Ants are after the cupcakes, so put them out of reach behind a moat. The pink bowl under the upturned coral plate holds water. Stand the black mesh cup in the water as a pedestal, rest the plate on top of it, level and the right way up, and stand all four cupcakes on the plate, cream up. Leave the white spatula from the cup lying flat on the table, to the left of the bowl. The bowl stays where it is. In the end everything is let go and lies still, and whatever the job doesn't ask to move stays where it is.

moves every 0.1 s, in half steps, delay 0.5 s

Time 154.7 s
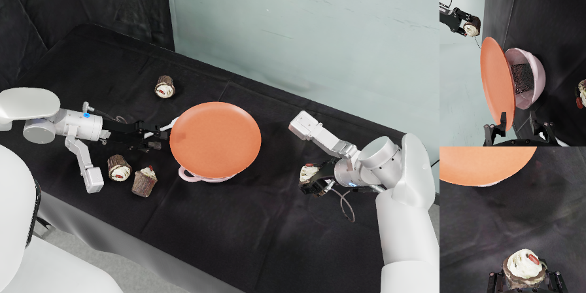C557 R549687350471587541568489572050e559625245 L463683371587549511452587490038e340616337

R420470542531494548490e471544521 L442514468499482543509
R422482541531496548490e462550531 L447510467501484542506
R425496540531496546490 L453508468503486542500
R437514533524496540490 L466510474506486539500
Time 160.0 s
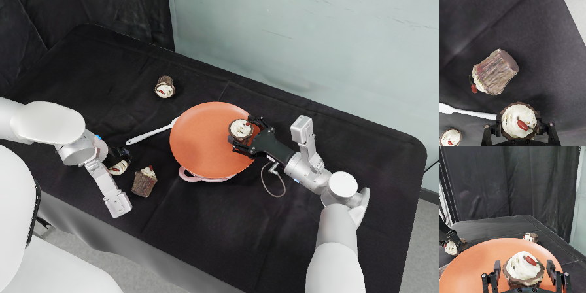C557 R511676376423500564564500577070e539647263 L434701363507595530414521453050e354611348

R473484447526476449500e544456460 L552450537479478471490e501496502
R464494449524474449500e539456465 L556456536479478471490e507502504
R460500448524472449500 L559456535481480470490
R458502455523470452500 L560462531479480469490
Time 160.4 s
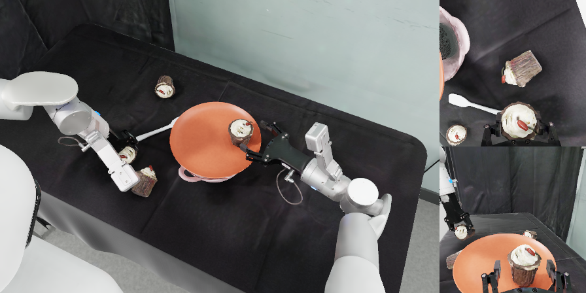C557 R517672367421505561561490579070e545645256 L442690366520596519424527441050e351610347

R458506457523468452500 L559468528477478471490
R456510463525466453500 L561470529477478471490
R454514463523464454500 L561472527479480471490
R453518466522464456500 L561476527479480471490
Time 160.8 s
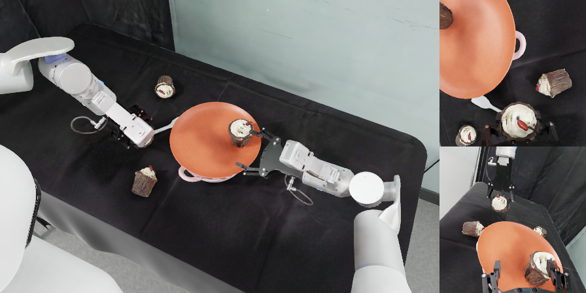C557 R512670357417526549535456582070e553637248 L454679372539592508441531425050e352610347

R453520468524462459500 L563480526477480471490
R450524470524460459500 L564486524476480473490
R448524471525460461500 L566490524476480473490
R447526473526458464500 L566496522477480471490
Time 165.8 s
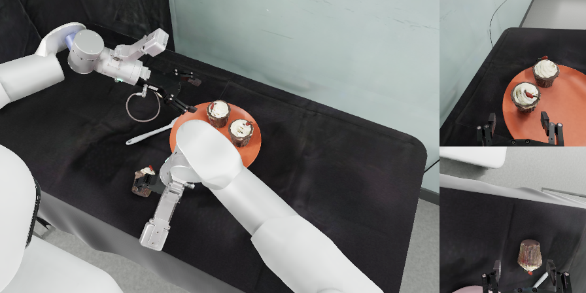C557 R461692342462591514411460520070e540635275 L483670395585552497487516402071e364627347

R502518530499502487500e471464531 L466520563536528528500
R505518514498500491500e485458525 L467522561538530527500
R508510510500500492500 L465524561538530527500
R509506506 L465526561536530528500
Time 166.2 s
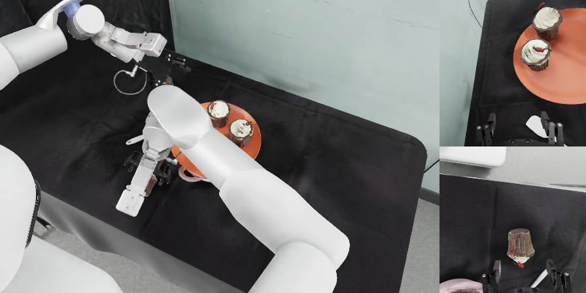C557 R455693354470595509409469529070e529627290 L474675409572569496460537416071e372620353

R503502503 L467526559536530528500
R503502503e504472507 L470526556536530528500
Re504466507 L467526553536530528500
R511500505 L473524546534528528500
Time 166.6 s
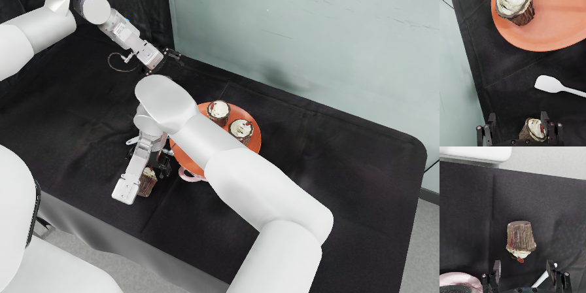C557 R455695359476597507408475530070e524621296 L466680422555583503434546441071e383614356

L475520539531526525500
L485514525522518516500
Re503474505 L489508516513512512500
Re503474505 L496502507505506505500
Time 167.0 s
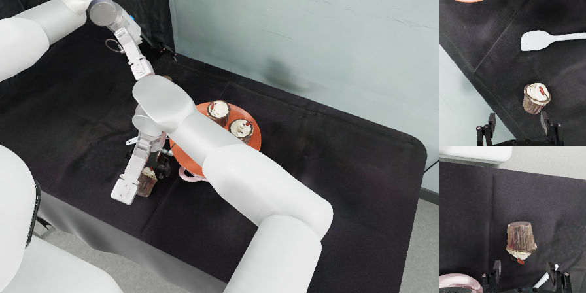C557 R455696359477597507408476530070e523619297 L458687434539591516414542471071e392611357

R503498503
hold
hold
hold
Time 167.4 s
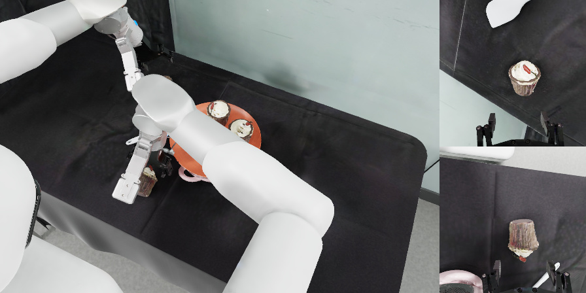C557 R456696360477597507408476530070e523617297 L454691441528592528405531493071e396611357

hold
hold
hold
hold
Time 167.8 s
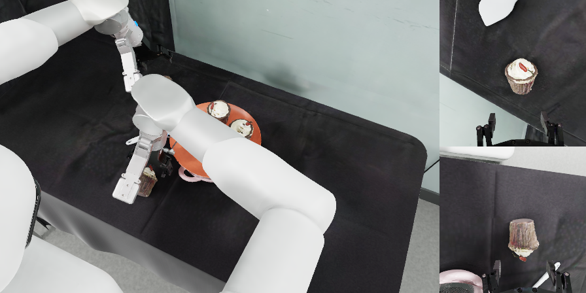C557 R456696360478597508408477530070e523615298 L453691442527592529405529495071e396611357

R496512501501500502500
R491524504501498504500
R485546502500496506500
R477558502502496509500
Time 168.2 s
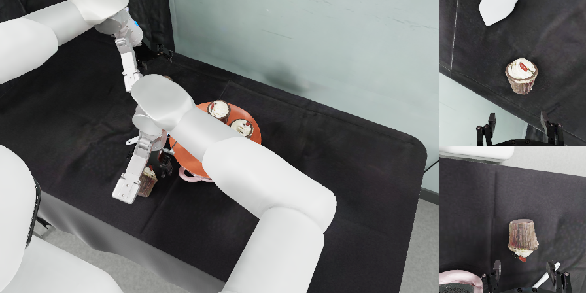C557 R456696360478597508408477531070e523615298 L453691442527592529405530495071e396610357

R480554499500496506500
R486544498499496504500
R488534499
R490532497498498501500
R495518496499498502466
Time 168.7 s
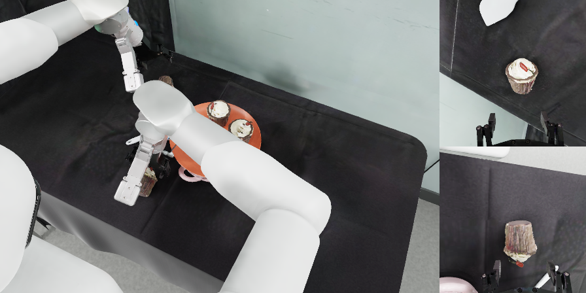C557 R453702361474596509408472529070e521617298 L453691442527592529405530495071e396610357

R499508498500500500466
R501502498500500500477
R501502498500500500488
R501502498498500499488
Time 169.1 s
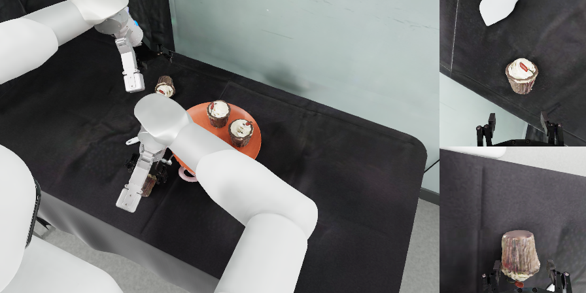C557 R450710362471595509409470527070e518622298 L453691442527592529405530495071e396610357

R501502498498500499488
R501486498
R501470498
R501450502e516490496
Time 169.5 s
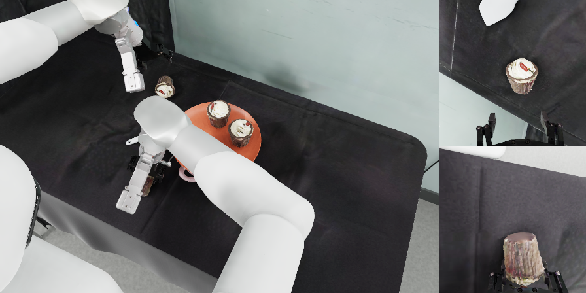C557 R450711362470595509409469527050e517623298 L453691442527592529405530495071e396610357

R501440504e518488496
R497460503
R501486504
R503498503
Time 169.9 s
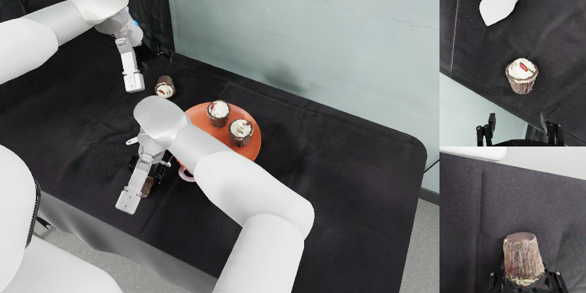C557 R450710361471595508409470527050e518623298 L453691442527592529405530495071e396610357

hold
hold
R499484502506498500490 L500504494
R495470503512496501490 L498506485498500501500
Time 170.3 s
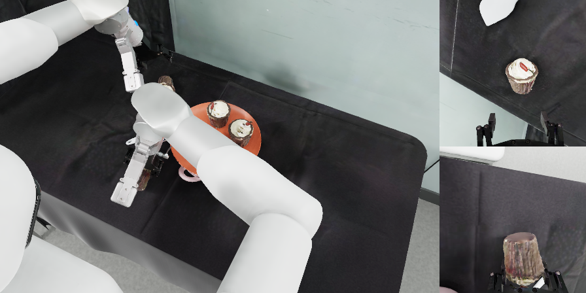C557 R449702361470595508409469527050e520620298 L453691442527592529405530495071e396610357

R495434505529492500490 L494508469493500504500
R497406503542488497490 L495506459492500506500
R521400498551488497490 L499504456496500507500
R550406493557492495490 L501502459
R576426488558496493490 L504510472503498503500
R585444484556498491490 L499520487506498502500
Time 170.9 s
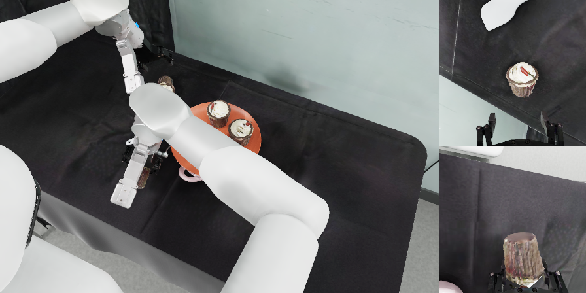C557 R449697362471594514408468523050e524619296 L454691439526592527404529494071e394610357

R594464482555502488490 L498522493
R592472482553504488490e564516401 L493520496501498502500
R590486481547506488490e551522406 L494510500
R588496482545506487490 L495508496
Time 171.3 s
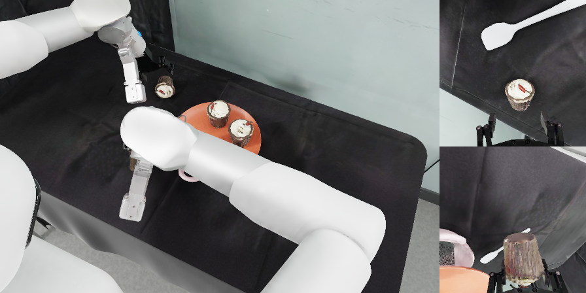C557 R456678363472583548406466503050e539613287 L454692431523594526404526493071e388610358

R582504487545506485490 L494506498
R577512490544508485490 L494506498
R562526494537508485490 L494506500
R552534500533508484490 L494506500
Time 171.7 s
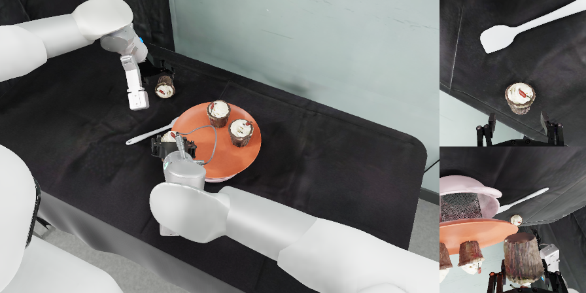C557 R475668362480557580403477492050e554613269 L455695430522593528404525493071e387610357

R528532504519504491490 L494504500
R512528503 L496502501
R501510504
R499504502
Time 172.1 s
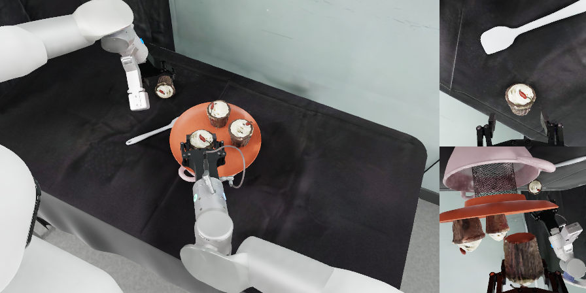C557 R491665361488526596401491490050e559618256 L455695430522593528404525493071e387611357

hold
hold
hold
R496508501 L501512502502502501500
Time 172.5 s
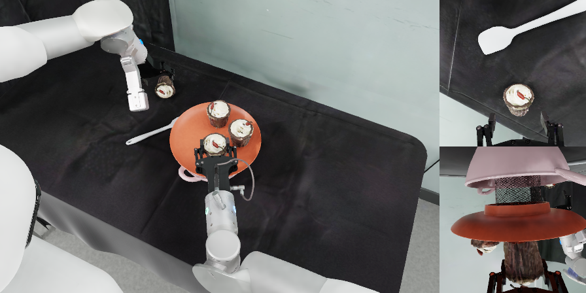C557 R496670362492515599400498492050e558622255 L454695430522593528403525493071e387611357

R493514502 L505524505
R495518503 L511546507500504500500
R497518503 L514558510
R498516501 L511554507
R498514501 L511542505499502502500
R500512500 L511532505
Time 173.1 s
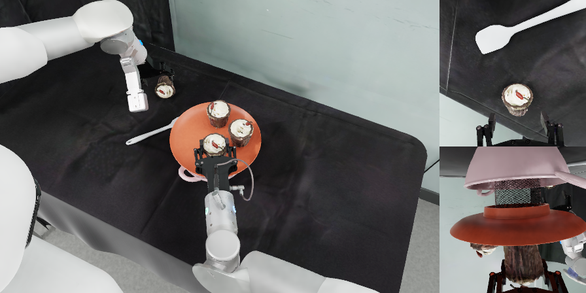C557 R496671362492515599400498492050e557623256 L454697431522593529403525493071e388612357

R500510500 L511530505
R498506499500500500522 L508518502500502500466
R498502499500500500522 L507506498500502500466
R500500500500500500516 L504500499500500500478
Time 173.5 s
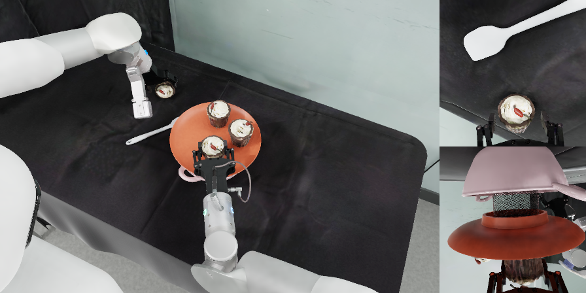C557 R495674362492515599400498492050e556625257 L455707433522593529403524495071e396617356

L504498499500500500488
L505498497500500500488
L502498499501500498488
L502498501
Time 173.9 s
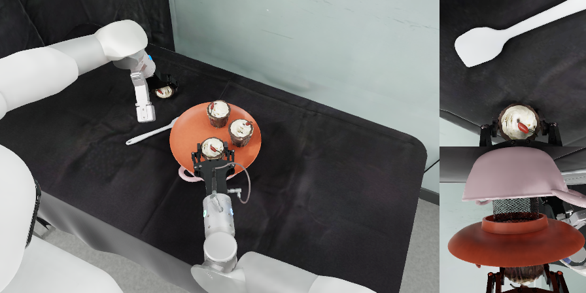C557 R495676363492515599400498492061e556625258 L456712434522593529403524496055e402620354

L499482502
L500466500
L499448504
L501440504
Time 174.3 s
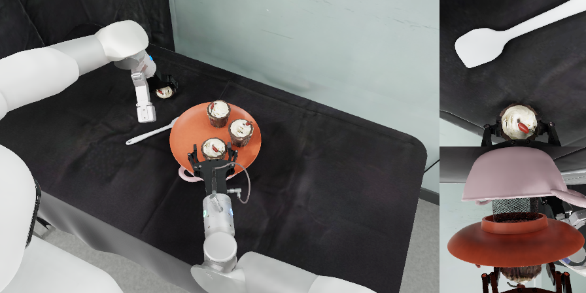C557 R495676363491515599400498492070e556625258 L457712434521593529403523496050e402620354

L503460505
L501484502
hold
hold
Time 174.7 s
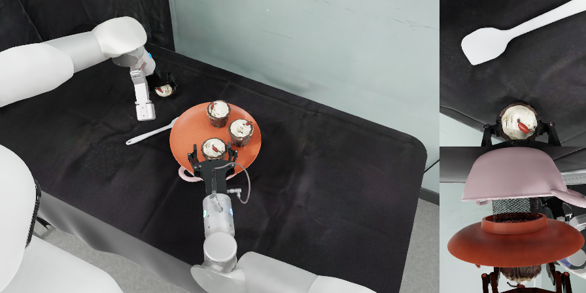C557 R495676363491515599400498492070e556625258 L457708434522593529403524496050e399618355

hold
hold
R501500496 L501488496495496496490
R500498492 L505476491489492493490
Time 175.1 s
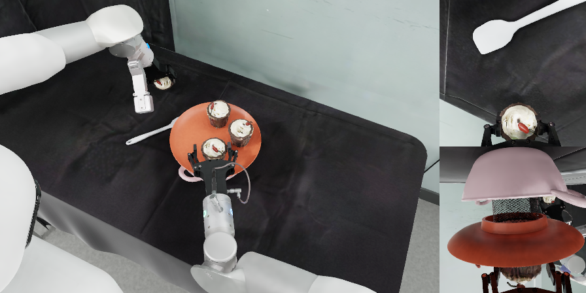C557 R495676363491515599400498492070e556625258 L457702434522593529403524496050e396614356

R501492480 L514450471479484486490
R502486471 L522434448468476481490
R504482462 L532426436463472475490
R504478454 L534432428460470472490
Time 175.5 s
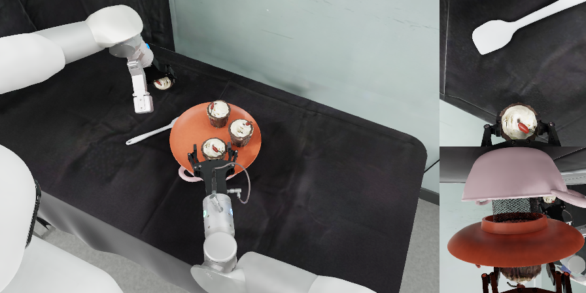C557 R495676362492515599400498492070e556625257 L457701434522593528403525495050e395614356

R517476453494494490500 L533440426458470472490
R529474456491488481500 L531446425460468472490
R542482468489486478500 L529454423460468472490
R544496475488482476500 L528458421458470472490
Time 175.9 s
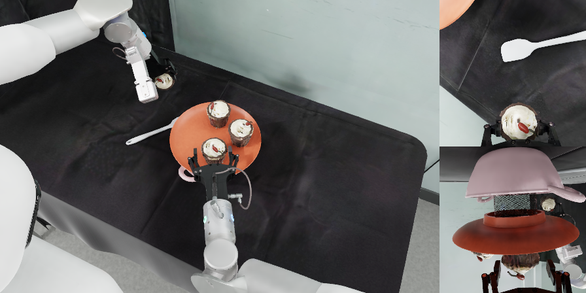C557 R495674358492515599400497492070e557624254 L460691425530595514409532476050e390612357

R545502481485482477500 L526464420457470474490
R544500485485482477500 L526466418457470474490
R534496489487482480500 L528472419460468472490
R529492491486484482500 L528478419460468472490e441526474
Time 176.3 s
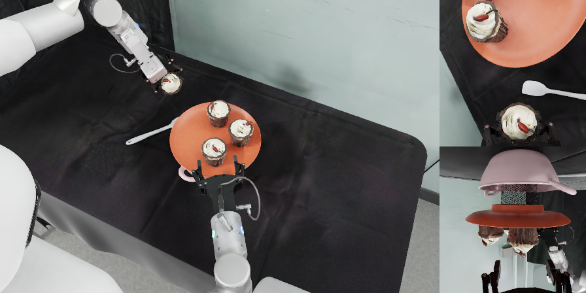C557 R499670349487520597401506485070e562616243 L468678410548587495426538444050e380612357

R520492495491490489500 L528492421457470474490e448532469
R515490498495496495500 L526502426459470474490
R504496499 L524522442463472477490
R502494501 L520536456466476480490
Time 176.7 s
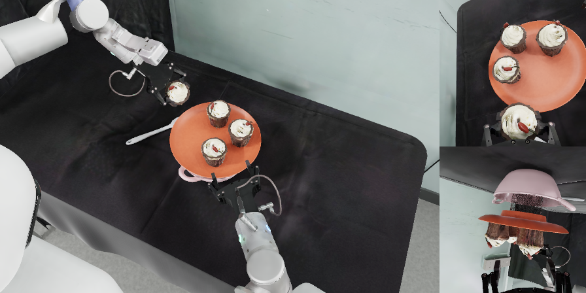C557 R506672344477534591407519469070e564608231 L475669393568571483450529418050e369617353

L513534475480486488490
L506524485495498496490
L505508495
L503504497
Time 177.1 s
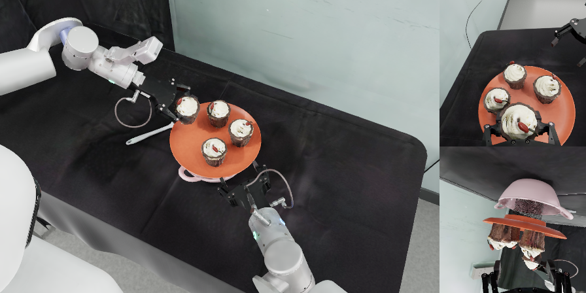C557 R510671343474542587410523462070e564604226 L482666379585550483475510404050e360623347

hold
hold
hold
L498512499
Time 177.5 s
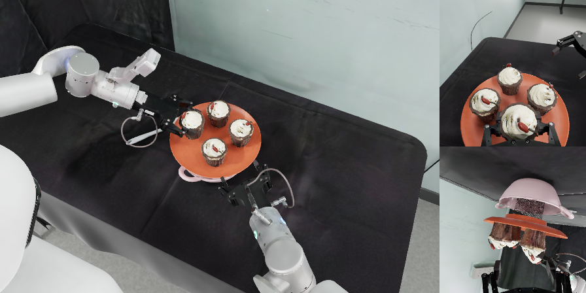C557 R510671343474542587411523462070e564604226 L484671375590542485484500401050e358629344

L496522501
L496524501
L499522498
L501512496498500501523
L499506496498500501523
L501502498500500500516
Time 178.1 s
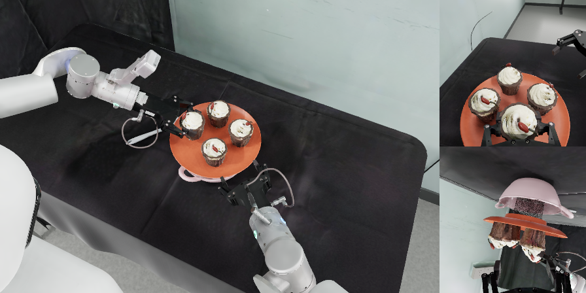C557 R510670343474542587411523462070e564604226 L484672375590542485484500401050e358629344

hold
hold
hold
hold
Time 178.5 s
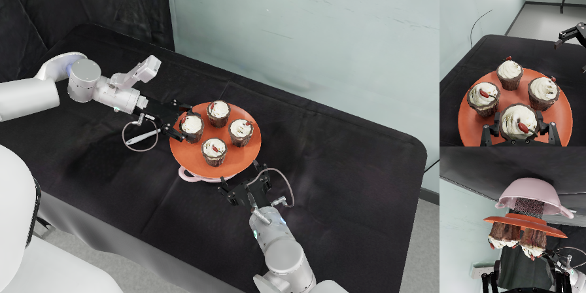C557 R510670343474542587411523462070e564604226 L484675375589542485484500401061e358630343

L489494501
L481486503
L462470508
L454458510
L444440516
L440426515
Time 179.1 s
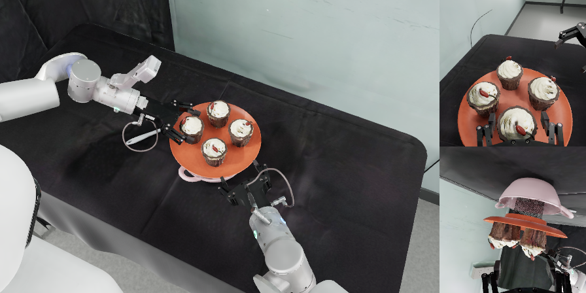C557 R510670343474542587411523462070e564604226 L484675375589542485484500401071e358630343

L455436515
L470456511
L487478503
L495490505
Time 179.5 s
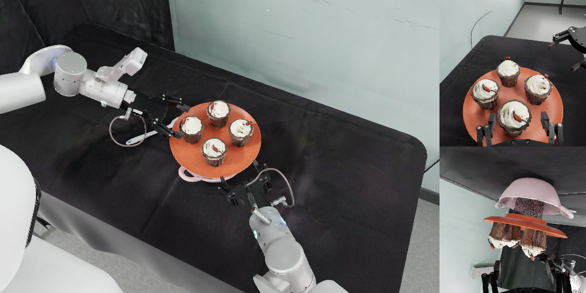C557 R510670343474542587411523462070e564604226 L476669375589542485484499401071e352626342

L498496501
L498496501
L499496502
L499496502
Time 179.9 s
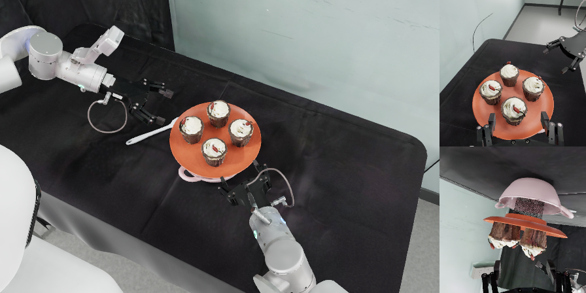C557 R510670343474542587411523462070e564604226 L469659377589542485484499401071e346621340

hold
hold
hold
hold
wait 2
